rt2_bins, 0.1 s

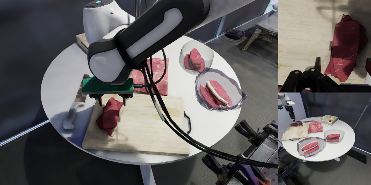R 610 295 111, -3 -1 -100, 59 80 -3, 80. Camera 227 501 606, 54 -46 -71, -62 -78 3

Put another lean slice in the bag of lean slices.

0 128 128 126 127 128 128 26
